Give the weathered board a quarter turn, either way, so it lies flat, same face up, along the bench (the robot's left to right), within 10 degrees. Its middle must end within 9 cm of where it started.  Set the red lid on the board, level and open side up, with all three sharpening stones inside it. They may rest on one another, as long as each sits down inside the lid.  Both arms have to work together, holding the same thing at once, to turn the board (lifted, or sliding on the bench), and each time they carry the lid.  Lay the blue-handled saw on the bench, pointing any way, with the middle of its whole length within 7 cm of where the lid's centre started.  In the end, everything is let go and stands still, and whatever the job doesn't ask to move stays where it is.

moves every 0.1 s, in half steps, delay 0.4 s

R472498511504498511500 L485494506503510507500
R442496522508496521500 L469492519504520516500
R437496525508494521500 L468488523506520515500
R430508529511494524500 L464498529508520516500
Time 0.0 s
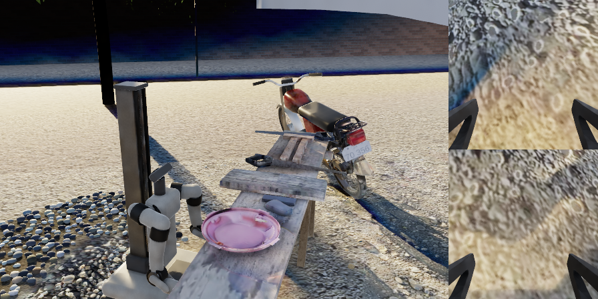C520 R525869605563568462465480408089e420814656 L577866732573566483463519409089e465813767

R426506531514496525500 L457498523508522521500
R435500527511496522500 L464494523507520519500
R435500527511496522500 L466490522508520516500
R428500530512496525500 L463488521508522516500
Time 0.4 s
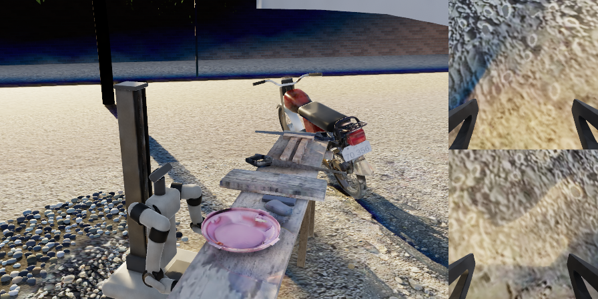C520 R514867608553578467469481407089e414814654 L572862734565572476449517416089e465811775

R434500528513496523500 L468488523508520514500
R435498525512496521500 L469490525508520516500
R428498526513498523500 L465486520509522518500
R433500526512498521500 L472482522510520515500
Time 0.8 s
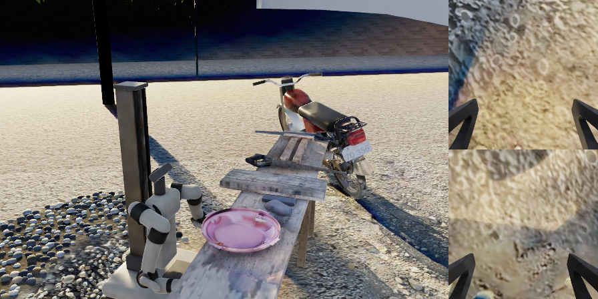C520 R502867615540588475475485404089e408814652 L564860737551581471435514425089e466806785

R433500526512498521500 L473482523511518513500
R428498530514498525500 L466484522510520515500
R433496522509498524500 L467486521510520515500
R426496518510500526500 L471482524512518515500
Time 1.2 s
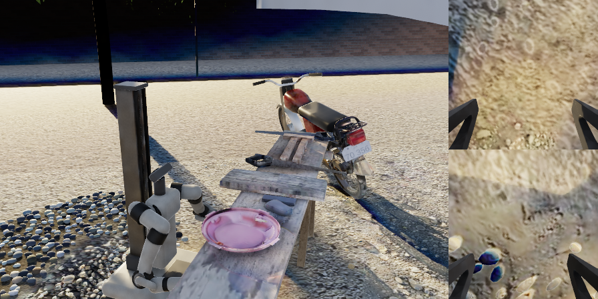C520 R490865620527595483478489403089e404812649 L558858740538587469424511436089e468799793

R424486519510500526500 L470474522512520515500
R432484524511500524500 L478470526511518511500
R440464517507498512500 L482468526510514509500
R465462514501500508500 L488478520507508508500
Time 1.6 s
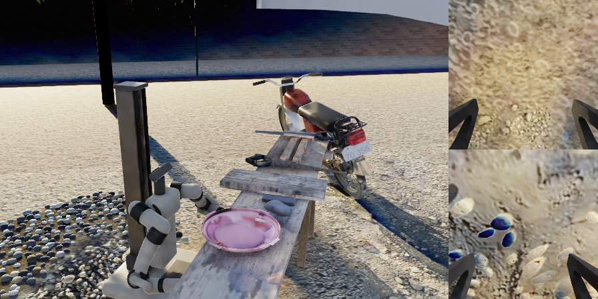C520 R477866625513599493479496402089e399807644 L550856742524593471414506449089e471789799

R469452514500500506500 L486478518507510508500
R464438512 L479474519510512509500
R469446519 L483474511507510508500
R453434516503498503500 L471450524508518503500
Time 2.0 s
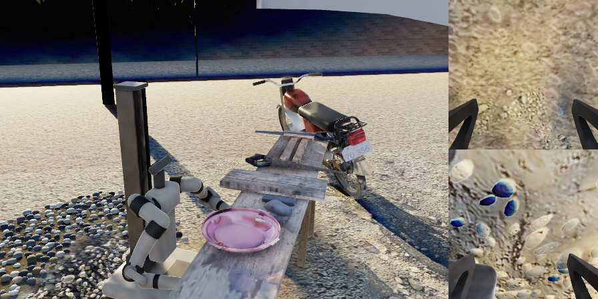C520 R467862629505600498480499402089e395796643 L545854745514596475409503459089e473776800

R464444512500502506500 L477454518503514503500
R453432516503496503500 L462442523506522504500
R467448515501500508500 L467462521506514504500
R455432516501496502500 L456446526507520502500
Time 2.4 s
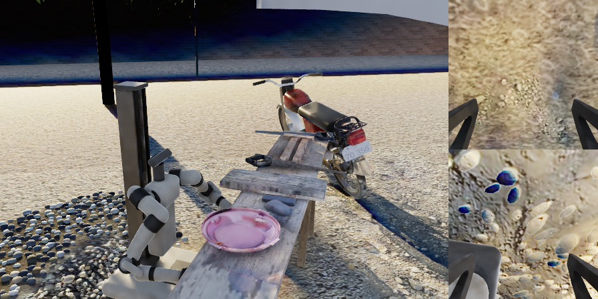C520 R462852631505600499480500402089e390787645 L541850748508597479405501468089e474764801

R467446515498502507500 L469462519505514502500
R457430521503498501500 L456448526508522503500
R469448519501502508500 L471462520505514502500
R481424507502496499500 L456446526505520502500
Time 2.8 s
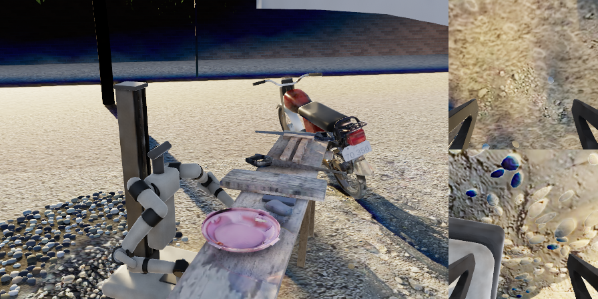C520 R455842633504600500481501402089e383776647 L535841750505598481402501481089e473750804

R491442504501498504500 L469460519505514502500
R498460501497502508500 L482478515505506502500
R495440504501498502500 L470460518504514500500
R500436504500502504500 L466464511501514504500
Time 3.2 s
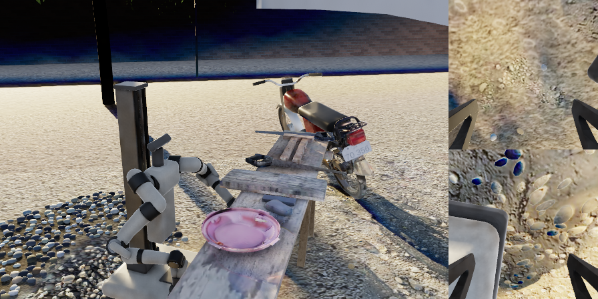C520 R450832635503600501481502402089e379765649 L528833752502599484400501494089e472738807

R499414496500496496500 L456446526507522502500
R494440502501500502500 L474460521506514500500
R496462506498502507500 L485474512503506501500
R493440505501498502500 L469462519504514500500
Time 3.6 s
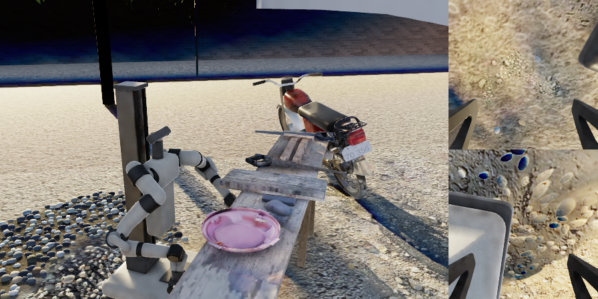C520 R451821634503600500481501402089e379756649 L522828754499599486400500504089e470727808

R498436501500502504500 L466464513503514501500
R498414494499496496500 L459444522506520500500
R494440502501500502500 L476460520506512500500
R496462506497502508500 L488474513503506501500
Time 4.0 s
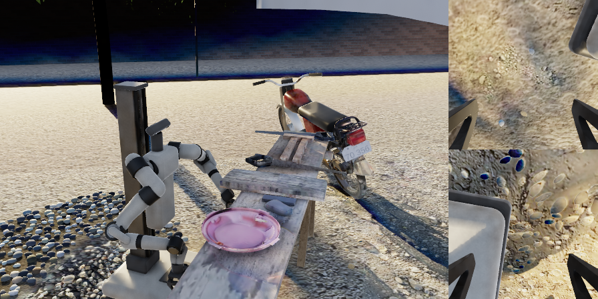C520 R450814635502600501480502402089e379747648 L519823757499599489401501512089e469718809

R494440502499498503500 L468462517504514500500
R500436504499502503500 L466462513504514500500
R499414496499496496500 L459444522506522498500
R495440504501498502500 L473460519504514499500
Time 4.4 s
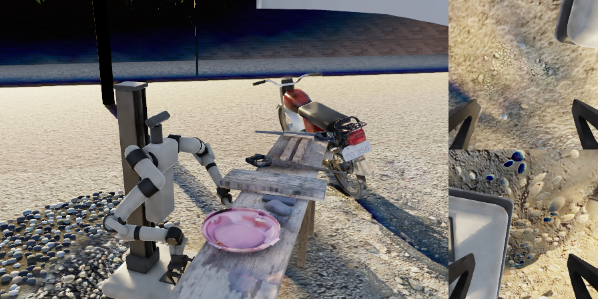C520 R450803634502600500480500402089e379735648 L513816759499600492403500523089e468705810

R495464504499502509500 L485476512503506501500
R493440498501500502500 L470462516504514500500
R499436503499502503500 L469460510504514500500
R501414497499496496500 L459442522506522498500
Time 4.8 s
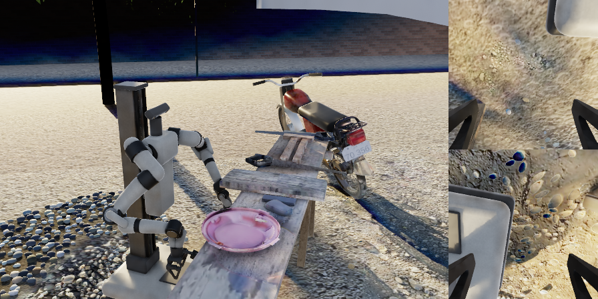C520 R450792635504600501481502402089e379727649 L507810761499600494406501534089e467697810

R495440504501498502500 L469462519504514499500
R495462504497502508500 L482478514503506501500
R494438500499498503500 L470460518504514499500
R500436504500500504500 L474458510504514499500
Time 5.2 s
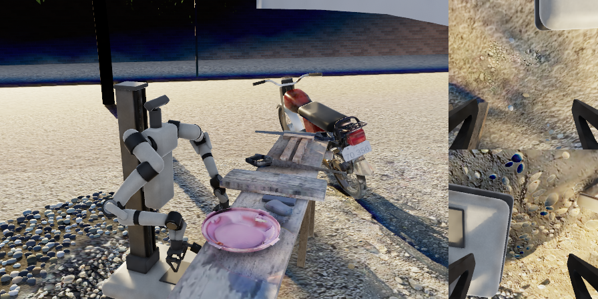C520 R450782635503600502480502402089e379715649 L502803763500600497410501544089e465687810

R497414497499496496500 L485430512503510501500
R494440502501500502500 L494448507
R495464504498502507500 L500468506
R492440501501498502500 L500444506502502499500
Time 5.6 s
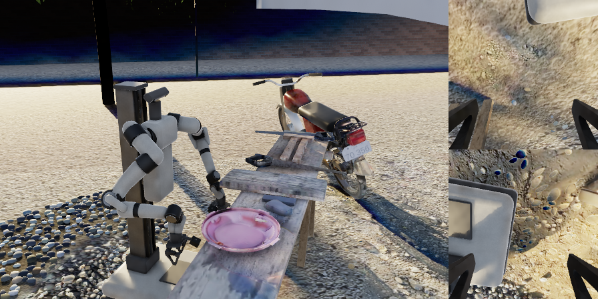C520 R451772634503600500481501402089e379706649 L496797765500600499415501553089e464679810

R500436504499500503500 L501444502
R499416498500496496500 L500422506502504499500
R495440504501500502500 L500446511
R497462503498502507500 L499468509
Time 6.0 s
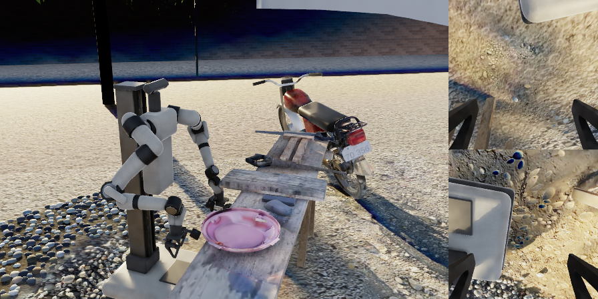C520 R449763636502600502480502402089e380695649 L495789765500600499416501554089e463669810

R495440504501498502500 L499444509501504502500
R499436503499502503500 L500444500
R500414496499496496500 L502422506500506500500
R495440504501498502500 L499444509
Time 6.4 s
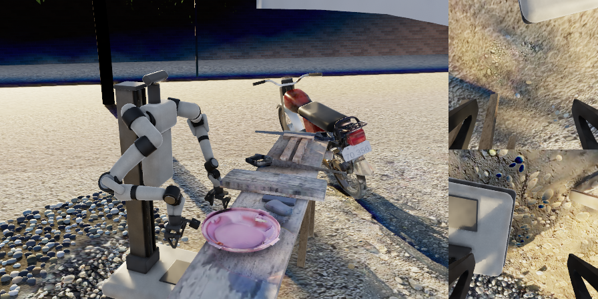C520 R450753635502600500480501402089e379685648 L495781766500600500417500556089e463659810

R495462504498502507500 L503466507
R493440498499498503500 L498444507503502501500
R499436503499500503500 L498446501
R499414496499496496500 L502422506502504499500
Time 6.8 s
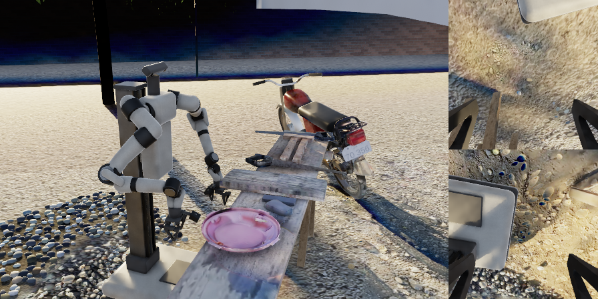C520 R450741635504600501481502402089e379675649 L494770765500600498419501559089e463650810

R494440502501500502500 L501446513
R496464506498502507500 L501466508
R494440500499498503500 L499444509503504501500
R499436503499500503500 L500446500
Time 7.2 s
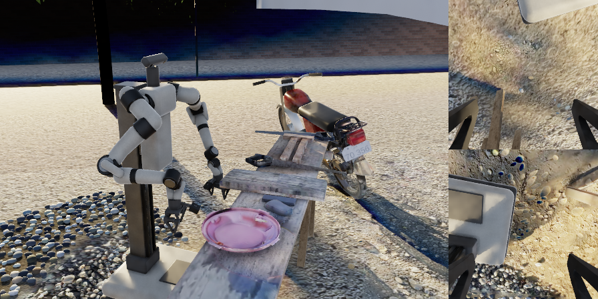C520 R450732635503600501480502402089e379666649 L494761766500600499420501560089e462641809

R500412494499496496500 L500422506500504500500
R494440502501500502500 L497444510
R495464504498502507500 L504466509
R494440502501498502500 L499446509503504501500
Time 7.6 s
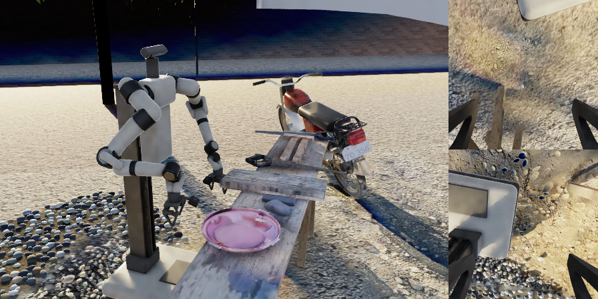C520 R451722634503600500480500402089e380656649 L494753765500600498422501563089e462632809

R499436503499500503500 L498446501
R507446495497490503500 L500436504502504499500
R507462502500480504500 L497430510503504501500
R510462494499474503500 L502420510503504501500
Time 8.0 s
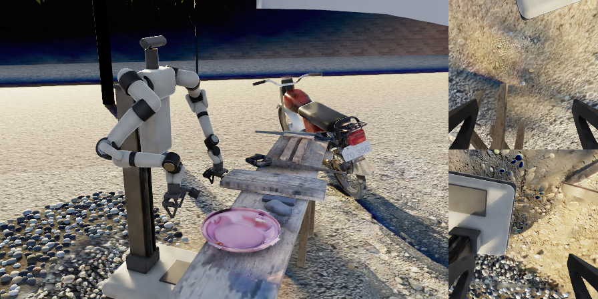C520 R449714636501600502480502402089e380646648 L494745766500600499423501564089e462622809

R513462490498472501500 L508422521506504500500
R511466496500470500500 L508424521506506498500
R513466495500470500500 L504424516504506499500
R512466491498472501500e517440444 L502424516504504500500
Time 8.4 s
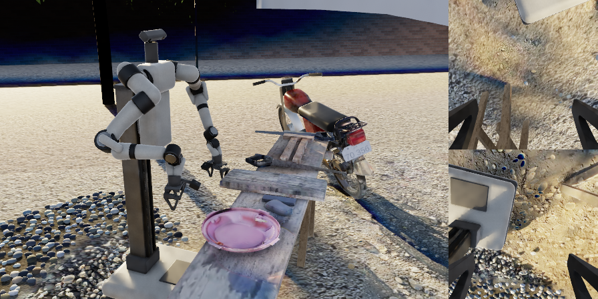C520 R451705634500600500490500400089e381636642 L493731764499600497426501567089e464611811

R513464490497472499500e520434447 L506422515504504499500
R514464492497472499500 L510422513504504499500
R513464490498472501500 L506424515504506499500
R515464488498472501500 L508424514504506499500
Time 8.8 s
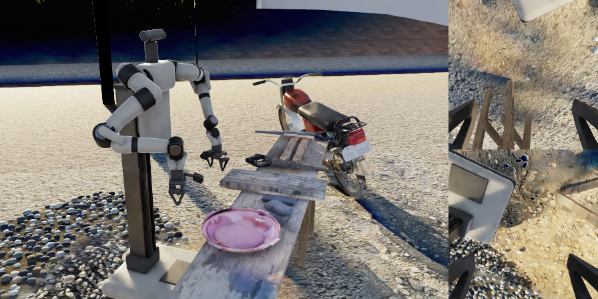C520 R454699633500600501510501400089e384625629 L492716765499600498429501570089e467597814

R515464488497472499500e536406456 L505424513502504499500
R515464488497472499500e534410465 L507422508501506497500
R514460482496472500500 L505422509501506497500
R519460484496472500500 L505422509502506499500
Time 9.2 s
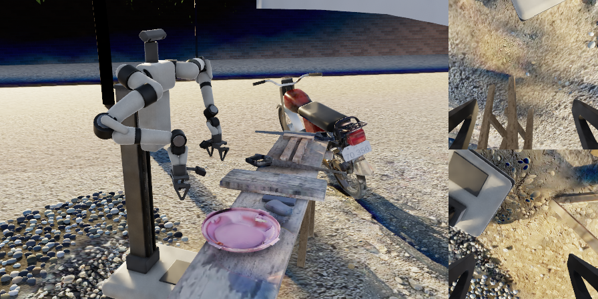C520 R457693633500600501528501404089e389611620 L492702766499600500431500573089e469581815

R511474496499484498500 L505452509
R505484507500478500500e513458495 L503476503502506499500e479482502
R503486514501466502500e513454495 L492486497502508499500e480494504
R514476509500460500491 L511480489500510496500
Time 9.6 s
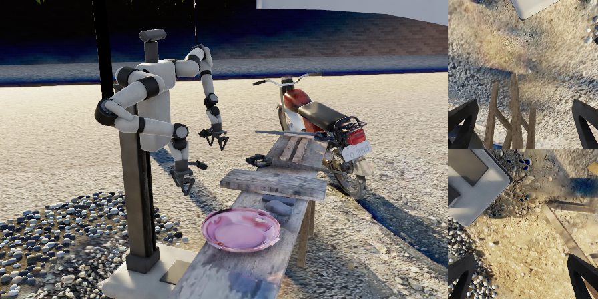C520 R460686630500600499547499412089e394598615 L492687766499600499434500575089e468568814

R525468499496460495491 L516476487500510494500
R511476513499460498490 L495482493502510499494
R503484518501460502495 L494482496503510501494
R505482513499460503492 L495482498503510501494
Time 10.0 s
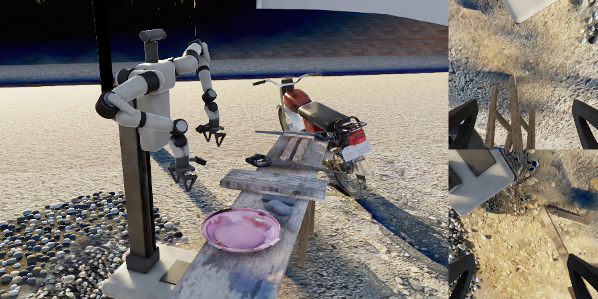C520 R461684632500600500564500423085e396591614 L491683766499600499438500578089e465562813

R508480514500460500495e506458504 L495482498502512499500e481490501
R508478514500460500492e506456504 L493482498504510499500e479492502
R518472502497462499495 L508482493503510497500
R520472503497462497492 L515480488500512496495
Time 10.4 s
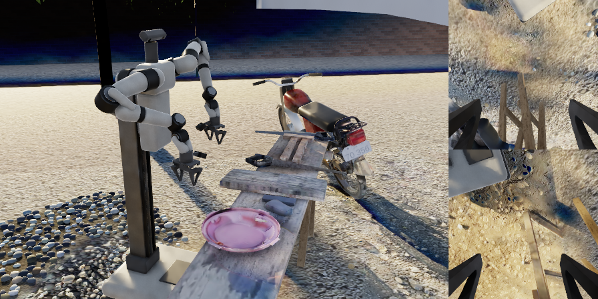C520 R464680635500600499583499444073e396585614 L490680763500600498443501582082e464560813

R506482510498462501495 L498484494502512499495
R500490504499476503500 L499488496502506499500
R497494503501492502500e503486503 L502494506
R496498500 L501498508
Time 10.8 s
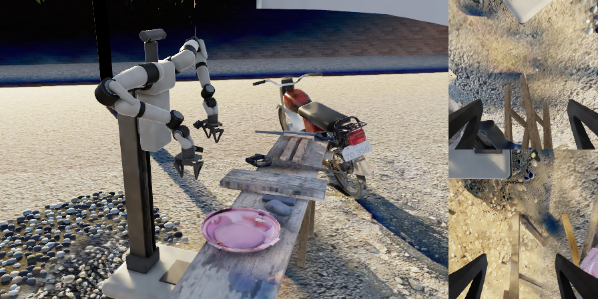C520 R466677638501600500595499470063e396580615 L487677762499600499449500586078e461559813

R503496497 L503498507
R506496504 L503498507
R501496504 L503498507
R497500503 L502498506
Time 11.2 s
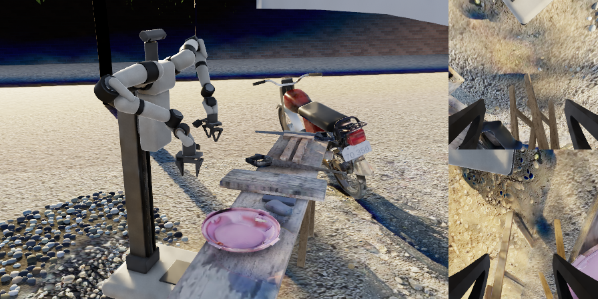C520 R465676639499600500598501479060e396577615 L487676760500600499452501588075e461558813

L501498504
hold
hold
hold
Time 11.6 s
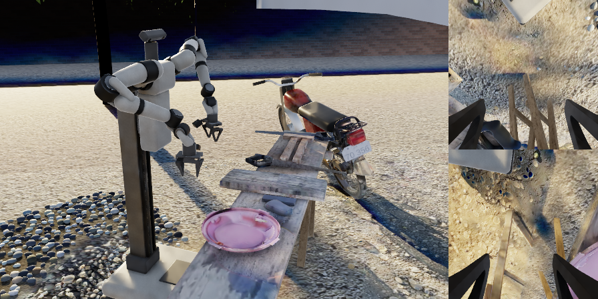C520 R466675638500600499598500480060e397577615 L487676761499600500452500588075e461558813

hold
B505500504
B510500508
B515501510
B518501511
B519501512
B519501512
B519502512
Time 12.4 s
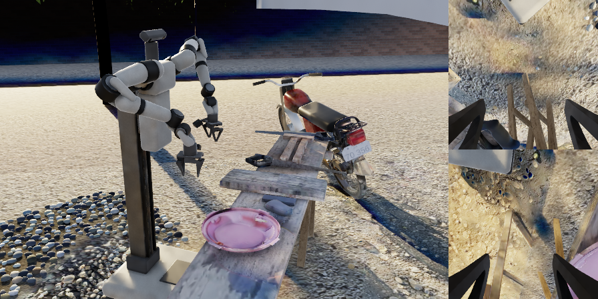C520 R467675639500600500598500480060e398577614 L488676761499600500451500587075e461558813

B519502511
B519502511
B519502511
B519502511
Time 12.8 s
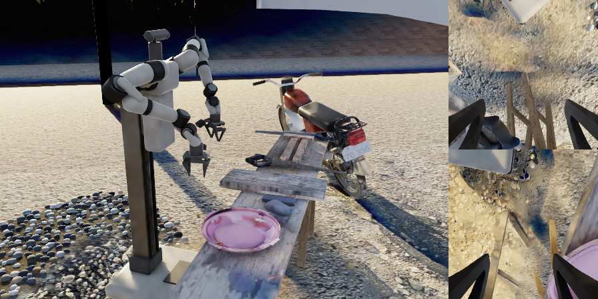C520 R475675638500600500599500483060e406577612 L492676761499600500449500586075e463558813

B519502512
B519502512
B519502512
B519502511
